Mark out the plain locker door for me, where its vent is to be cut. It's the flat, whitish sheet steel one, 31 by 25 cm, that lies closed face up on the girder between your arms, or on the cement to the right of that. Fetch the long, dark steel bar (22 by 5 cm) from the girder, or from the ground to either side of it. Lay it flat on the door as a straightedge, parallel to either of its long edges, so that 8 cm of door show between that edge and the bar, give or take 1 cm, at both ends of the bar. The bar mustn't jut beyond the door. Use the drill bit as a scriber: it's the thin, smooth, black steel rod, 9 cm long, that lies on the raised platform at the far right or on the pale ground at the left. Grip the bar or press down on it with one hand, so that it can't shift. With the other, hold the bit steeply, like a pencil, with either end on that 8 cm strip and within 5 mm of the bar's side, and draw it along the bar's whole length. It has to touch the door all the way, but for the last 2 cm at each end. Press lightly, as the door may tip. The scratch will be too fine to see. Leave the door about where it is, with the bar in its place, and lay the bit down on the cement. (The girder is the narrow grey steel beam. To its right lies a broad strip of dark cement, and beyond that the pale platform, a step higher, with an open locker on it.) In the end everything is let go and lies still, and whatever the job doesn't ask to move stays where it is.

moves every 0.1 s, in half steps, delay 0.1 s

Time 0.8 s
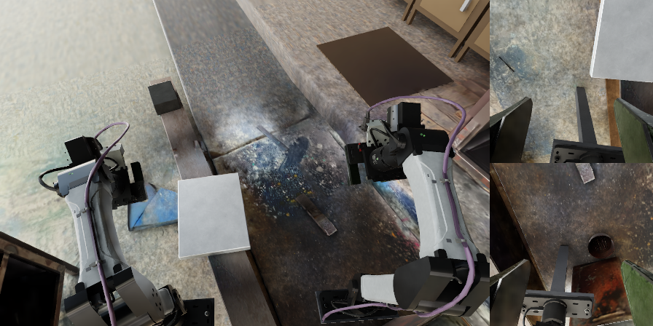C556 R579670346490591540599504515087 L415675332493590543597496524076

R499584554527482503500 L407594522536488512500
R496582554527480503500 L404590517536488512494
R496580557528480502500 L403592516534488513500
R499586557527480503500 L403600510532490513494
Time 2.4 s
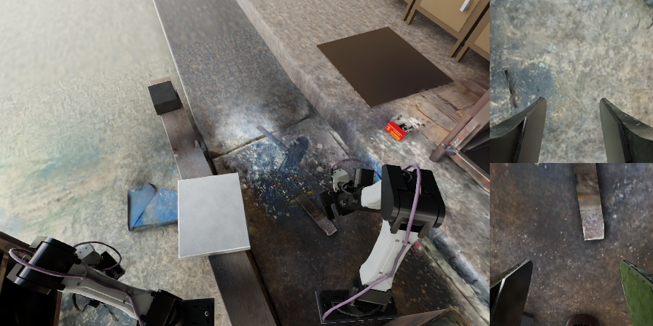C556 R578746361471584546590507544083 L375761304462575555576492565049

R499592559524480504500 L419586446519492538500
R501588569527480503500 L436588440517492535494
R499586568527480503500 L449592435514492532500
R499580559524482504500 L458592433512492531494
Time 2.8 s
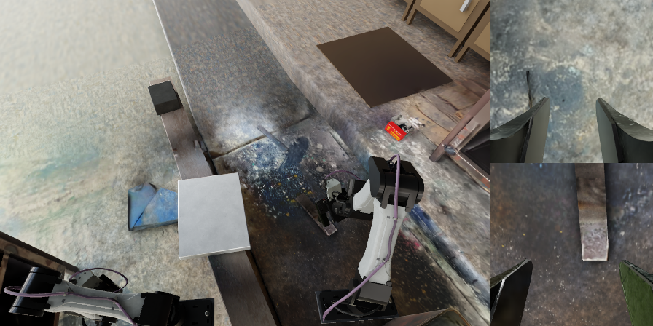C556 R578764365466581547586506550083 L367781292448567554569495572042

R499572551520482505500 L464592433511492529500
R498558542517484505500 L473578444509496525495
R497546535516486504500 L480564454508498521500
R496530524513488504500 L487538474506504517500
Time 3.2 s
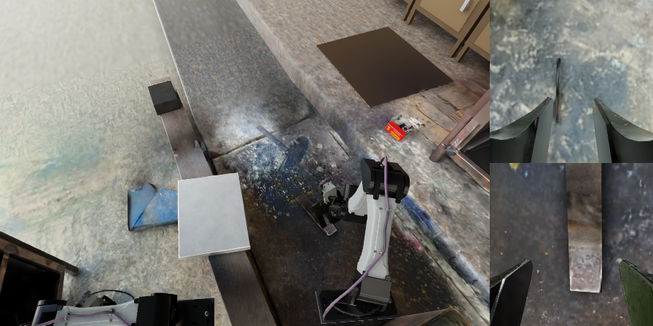C556 R578776370463579550583503555083 L363798280437560550562499579036

R495522517509490505500 L491522486506506514500
R496510513509492505500 L499508499505508510500
R495506511506494505500 L502502504504508507500
R496504507506494505500 L504498507503508506500
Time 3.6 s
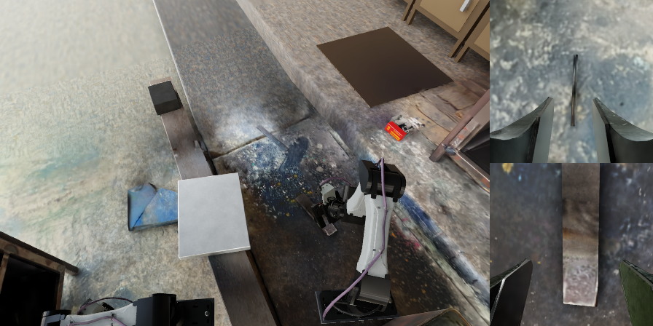C556 R578779372462577551582502557083 L361801278435557550561501579036

R496504504503496506500 L504498507504506504500
R494504503503496506500 L504498507504506504500
R494504503503496506500 L504498507504506504500
R496504502502496504500 L504500504504506504500
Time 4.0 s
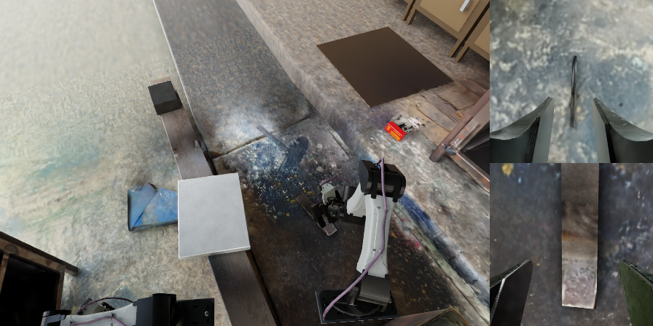C556 R578779372461576552581502558083 L361801278435556551563501578036

L503500503
hold
hold
hold
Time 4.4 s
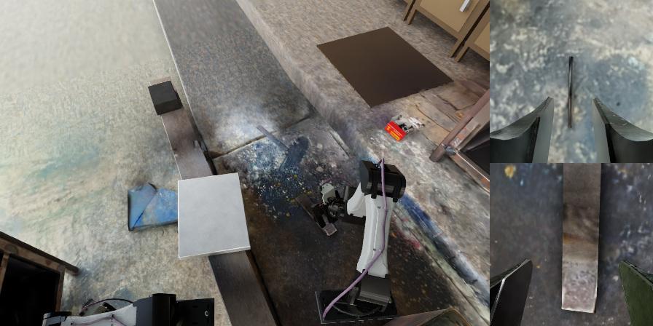C556 R577779373459575552581503559083 L362801279435555553564500577036

hold
hold
R499506501 L497506503
R497510506 L495510506
R493522516500502500495 L488524513501500501495
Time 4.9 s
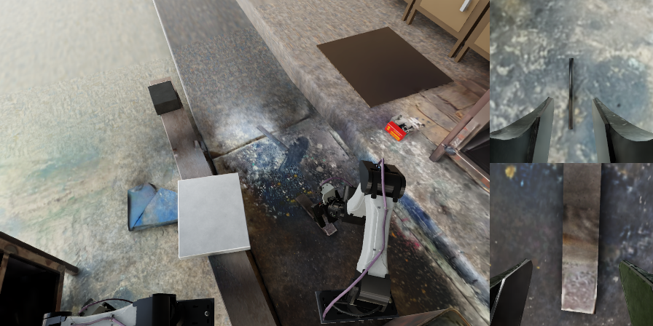C556 R577780373459575552581503559083 L361801279435554553564501577036

R488534524500502500495 L484534520503500503495
R484542529499504499494 L482542522504500501494
R482544530 L485540527506500500500
R484540526497506500500 L489536523
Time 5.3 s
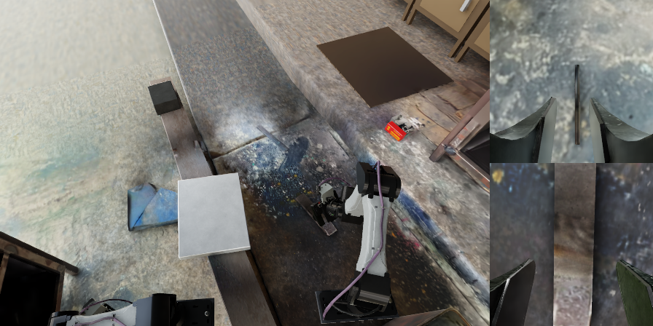C556 R576786378459575552580503560076 L357807280433551555565504576029

R491540519497508497500 L493534519506496497500
R497538509497508497500 L500532514504496496500
R500538503497508497500 L505532510503496494500
R500536503497506497500 L504528507501496493500
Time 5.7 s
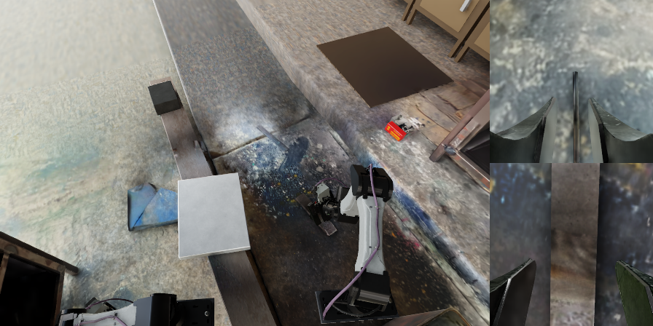C556 R575792379458574552580504559076 L356812282433549556565504576029

R500532506498506496500 L502528504501496493500
R500520506498506496500 L503522506501496493500
R499510504498506496500 L506518505501496490500
R499506501498506496500 L511516505503496489500
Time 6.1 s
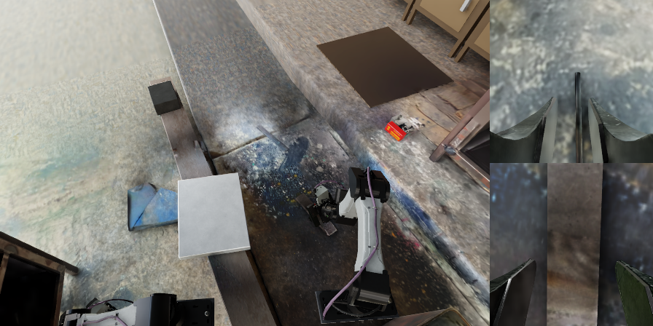C556 R575796380458574552580503559076 L355813282432547556565505576029

R499506499498506496500 L511516505503496489500
R499506499497506497500 L511516505503496489500
R500506497496506496500 L513516507501496490500
R500506497496506496500 L513516507501496490500
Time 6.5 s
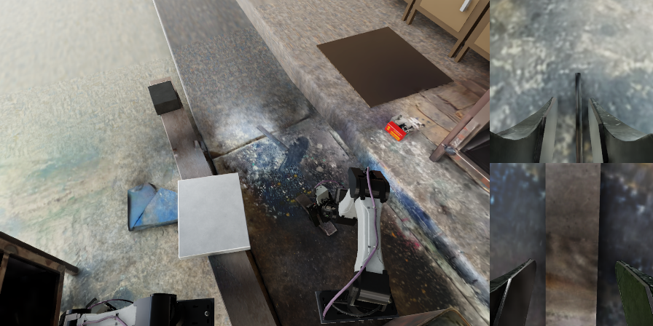C556 R575796380459574553581503559076 L355813282432547556565504576029

R501506496497504497500 L513516504498498490500
R500506494 L513516501498498490500
R501506493 L513514498500498492500
R501506493 L511514500498498493500
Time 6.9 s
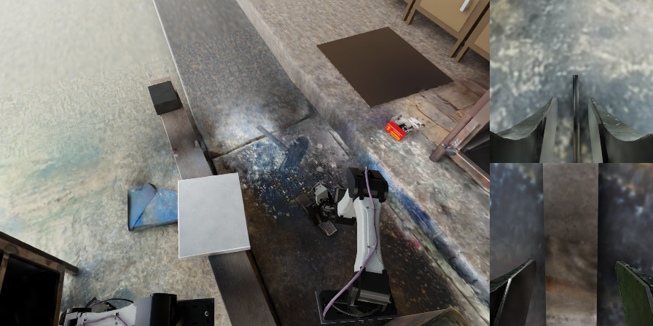C556 R575796381461575553582502557076 L355813283432547556565503576029

R501506493 L511514500498498493500
R501506493 L511512500498498493500
R501506493 L511512500498500493500
R501504493 L511512500498500493500
R501504493 L511512500498500493500
R500504494 L511512500498500493500
R500504494 L511512500498500493500
R501504493 L511512500498500493500
R500504494 L510512501500500494500
R500504494 L511512500498500493500
R497506492497500500485 L513510501498500493487
R495508490497500500485 L514508502498500493487
R494508489496500502460 L514506500497498494476
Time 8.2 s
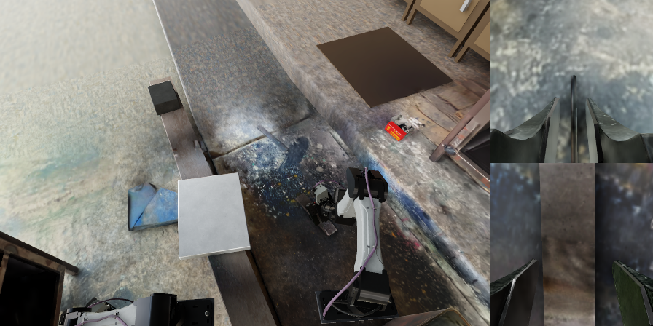C556 R576796381462575555582500557061 L355813284433547557565502576017

R490506485494498503460 L511506494496496496483
R493506487496498502460 L507506490497496497494
R497504489496500502460 L507506490496496496500
R497504489496500502460 L507508490496496496500
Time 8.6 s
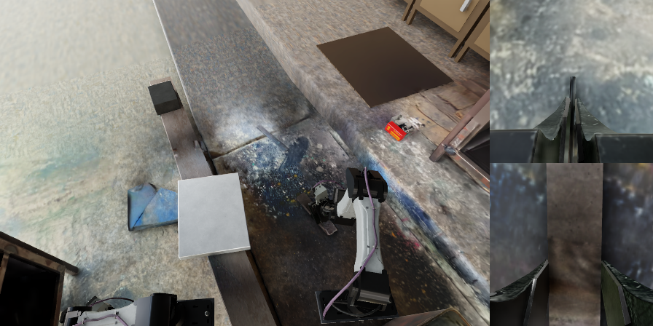C556 R575796381461574554582501557046 L355813284433547557566501576005

R497504489496500502460 L507506490496496496500
R498504487 L505506489
R497504489 L507506490
R497496489 L507496490
R498486487 L505486491
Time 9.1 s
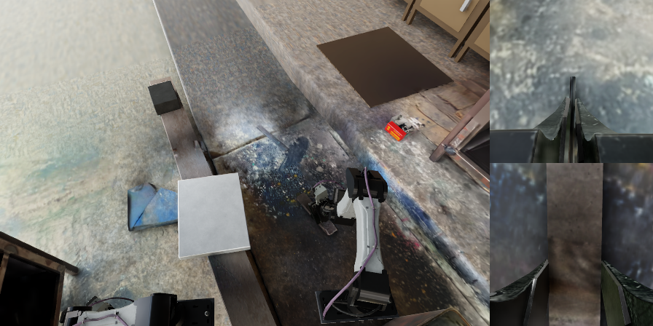C556 R575796381461574554582501557046 L355813284433548557565502576005

R497460489 L506456497498498496496
R497434489 L496428504503502497496
R493396496494506500490 L482390516511502494496
R488360519499508501490 L451354525518502501496
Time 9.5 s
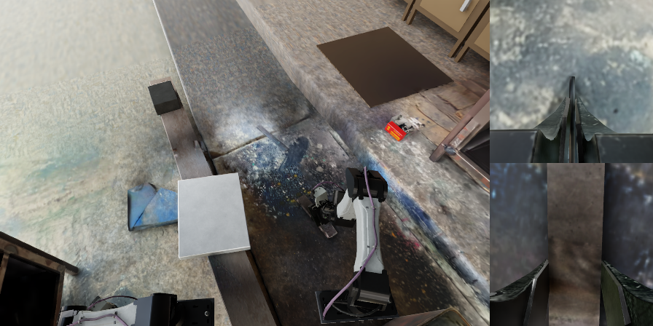C556 R575796372464580548583504555046 L367811283440560552561493579005

R476316560506514503490 L425318542528498499496
R471276615523518502490 L420304559537496493496
R459248654535522500490 L437304575543494480496
R450238667542526502490 L459314585547492470496
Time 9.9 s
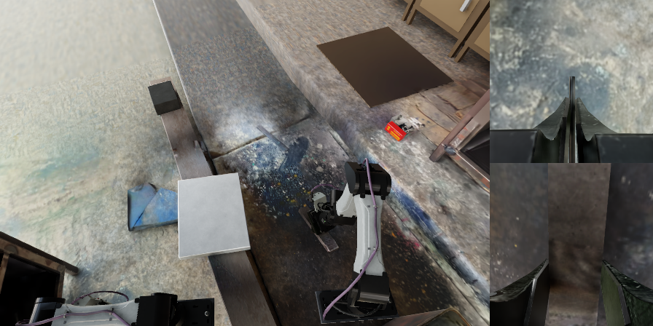C556 R571781363471589535588511546045 L362787288444562555556479580005

R434248649540528502490 L477326597548492460496
R420268617530530503490 L492334608550494453496
R402294583521530504490 L502340620547496448496
R390308570516530504490 L512346627546496442496
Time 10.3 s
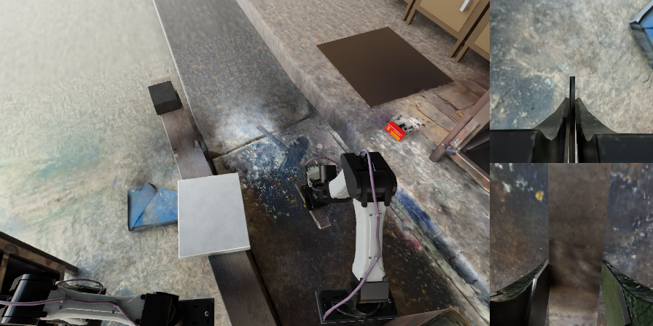C556 R560757375480588543593504536045 L362764301456565562542454578005

R379314576521528504490 L524352635542496438496
R368304593530528503490 L537360639541496434496
R356300603541526506490 L545368644536496432496
R347298606547526509490 L542368650532496434496
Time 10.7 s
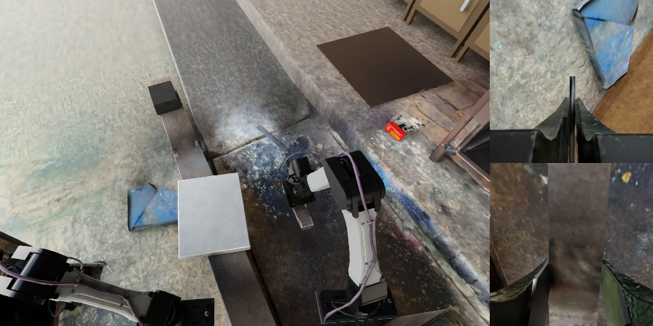C556 R541749372489593535596501529045 L369748319477570567521436574005

R340304594550524511490 L550370651528496436496
R337312577547522511490 L557374653525494436496
R335326561546520513490 L568382649519494436496
R333340551544518514490 L576390649515494434496
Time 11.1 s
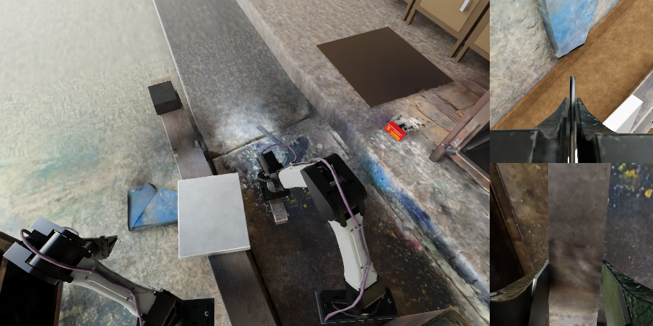C556 R518739373493591542597496525045 L381738338499574567497433574005

R334358539543518516490 L585396646512494437496
R338374529540516516490 L589398645508494439496
R343388512539516514490 L599404637504492443496
R346390500537514516490 L606410633500492445496
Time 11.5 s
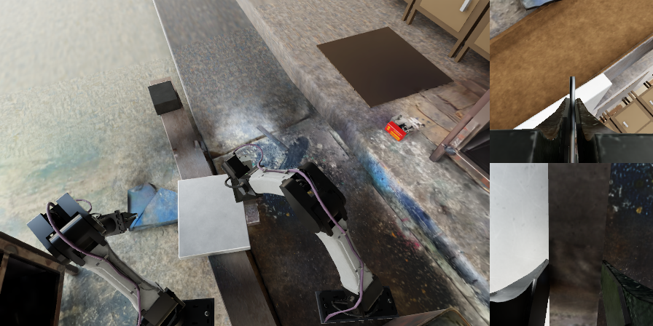C556 R493735368494588547597494523045 L397732357520576562477442578005

R347384499540512519490 L612422623497492448496
R344376502540512521490 L615430617494492448496
R357370511542512523490 L598438606496492455496
R372368522540512524490 L585446594496492458496
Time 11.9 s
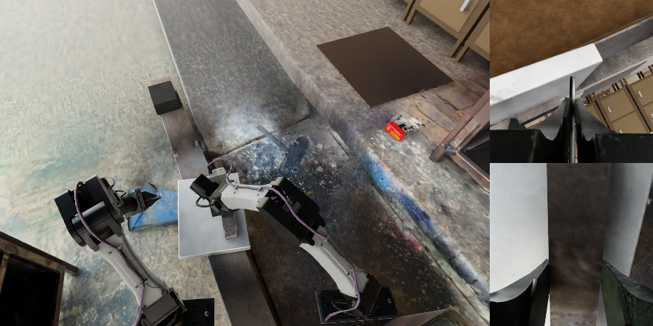C556 R473737357494586550597492524045 L416727371535577553466458584005

R406366535539514523490 L557454573500492465496
R432366546536514520490 L540456560505494469496
R455366559536514520490 L520456549512496476496
R467364567534514519490 L508454544518498481496
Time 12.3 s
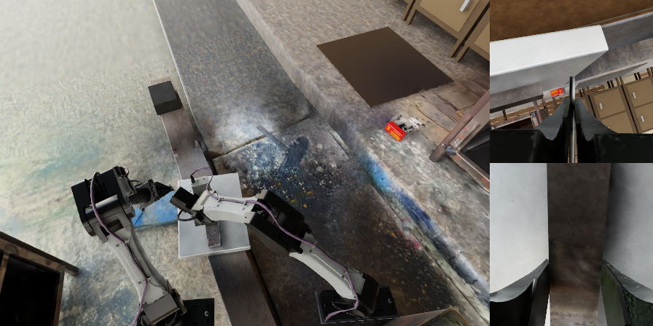C556 R464738352493585552597493524045 L424728376541578547459469586005

R468364569536512520490 L504452542519500485496
R465364569535510522490 L504450542521500487496
R462364569535508522490 L504450542521502487496
R462364569535508522490 L504450542522502488496
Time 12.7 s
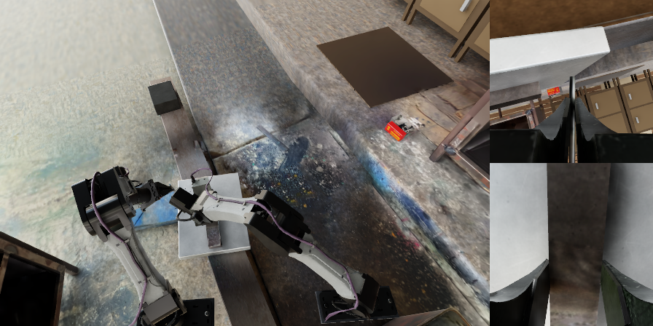C556 R465738352495585553597492523045 L424727376542577548458470586005

R462366566532508522490 L505456538521502489496
R466376559529508522490 L509468525515502490496
R474394545525506518490 L509476517513502493496
R482412527519504515490 L505482515511504494496
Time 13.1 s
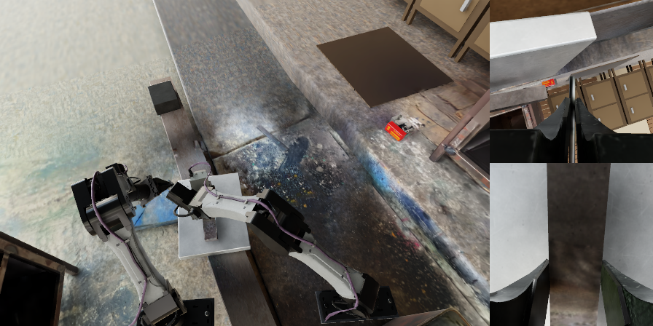C556 R462732358494580560598493519045 L424723379545573551456468584005

R481422518513500512490 L500486511510502498496
R479430511509498514490 L499492507506502500496
R480442506507498513490
R483462503506498508490
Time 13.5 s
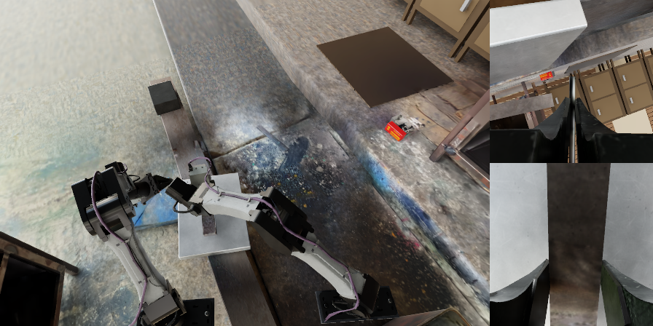C556 R461724360492577563598496518045 L424721381547570554456466583005

R490486502 L499504499
R494508497 L499504499
R497518497 L499502499
R497518497 L499502499
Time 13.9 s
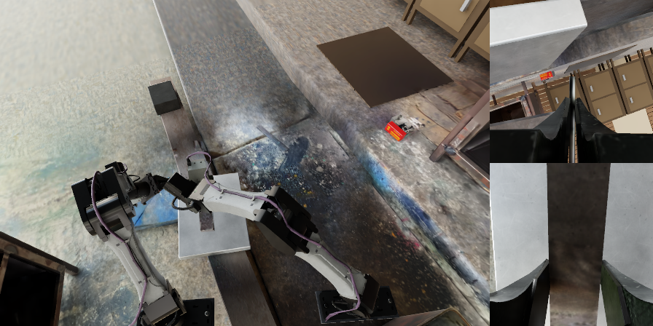C556 R460720361490575565598498518045 L424721381547570554456466583005

R497518497 L499504499
R497518497 L499502499
R499518499
R499516499
R500518497 L499502499
R501518496 L500504497
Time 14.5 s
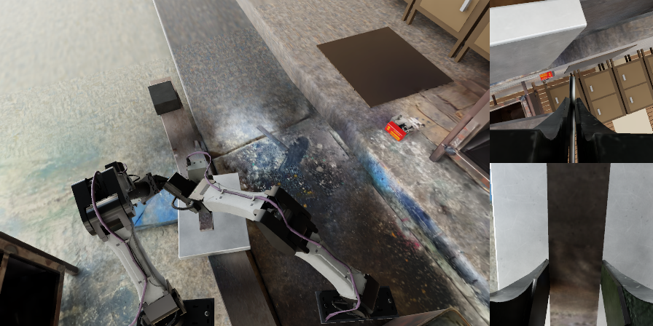C556 R460720361489575565598498518045 L424721381547570554456465583005

R503518497 L500504497
R500528497494500497490 L500504497
R496538499493500496490 L498504496
R490556499490498493490 L500504497
R484572499487498493490 L500504497
R486578495484498491490 L499504499
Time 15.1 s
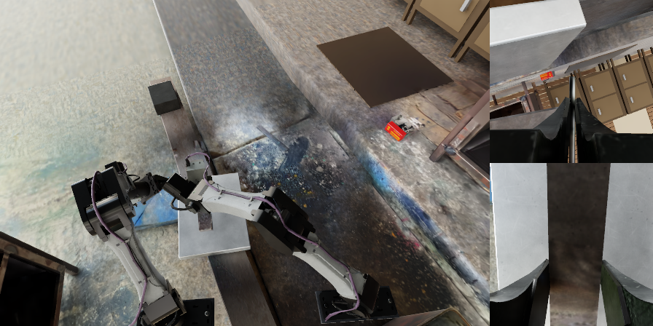C556 R458724362489575565598498518045 L424721381547570554457465583005

R490578490481498488490
R497562489483498489490
R504548487484498491490
R511530486487500490490
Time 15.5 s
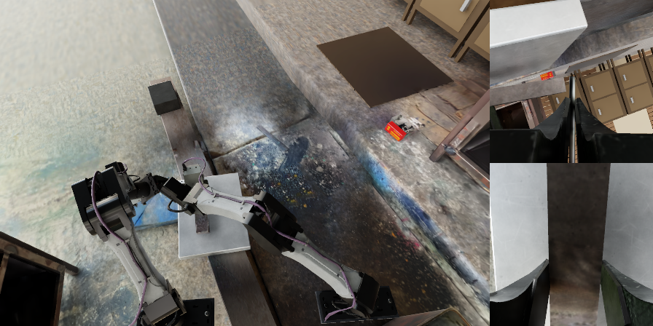C556 R455734363490578562598497519045 L424722381547570554457465583005

R512518487488500492490
R511512488490500493490
R512512490490500493490
R514514488490500493490
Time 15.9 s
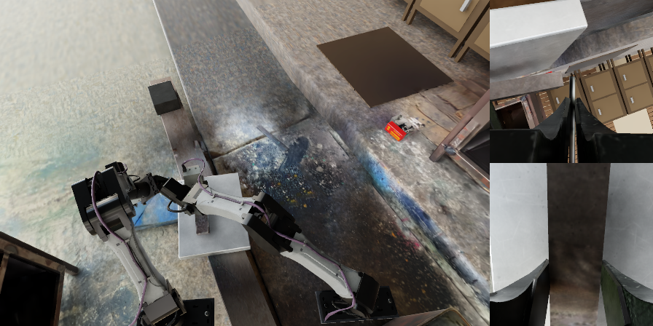C556 R454734363491578561598496519045 L424722381547570554457465583005

R514516488490500493490
R514518488490500493490
R515518490493500493490
R513516493494502495490
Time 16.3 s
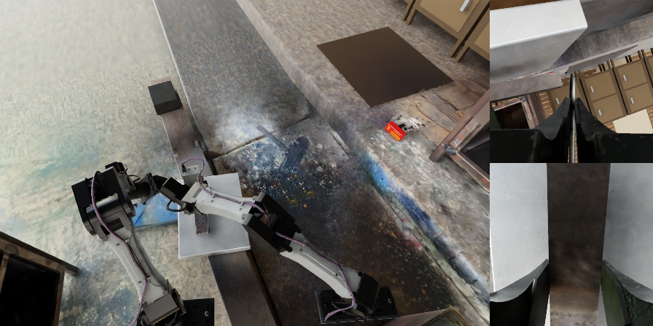C556 R455734362491580559598495520045 L424722381547570553457465583005

R510510495
R506504500
hold
R499494504
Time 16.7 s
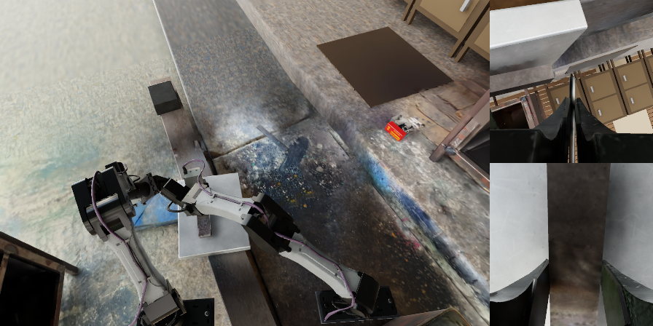C556 R456736361494582558598494520045 L424722381547570553457465583005

R497494503
R499494501
R497496500
hold
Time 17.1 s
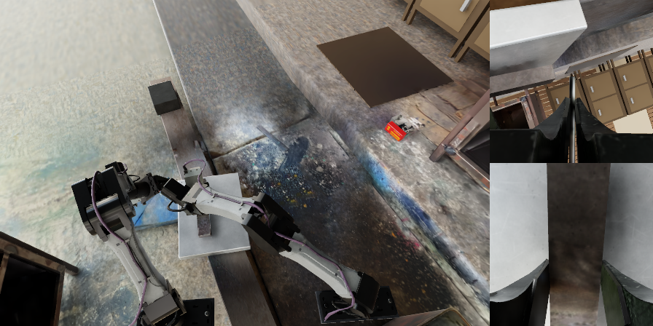C556 R456736361493581558598495519045 L424722381547570554457465583005

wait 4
R503504500
R507508501
R507512501
R507518501
R507522501
R507526501
R507526501
R508524500
R508524500499500499532
R508524500499500499532
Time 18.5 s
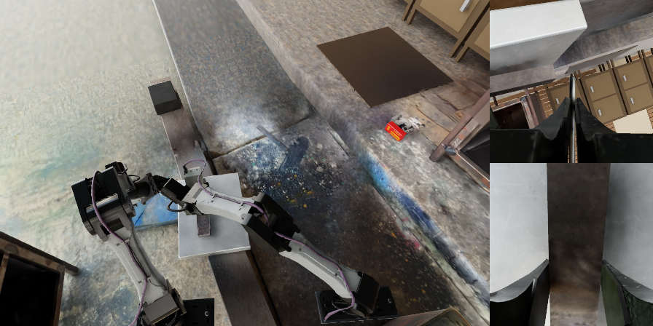C556 R456736362493581558598495519047 L424722381547570554457465583005

R508524500499500499529
R524540484491498492500
R533554474485498486500
R536560471483498484500
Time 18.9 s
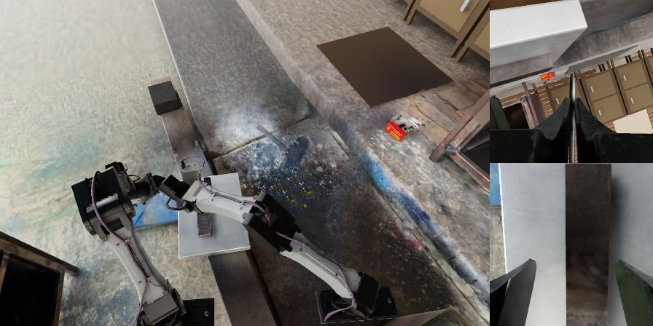C556 R453733365489577563598500518076 L424722381547570554457465583005

R529550475485498486500
R522532477488498489500
R518522478491496489500
R512502481496496493500
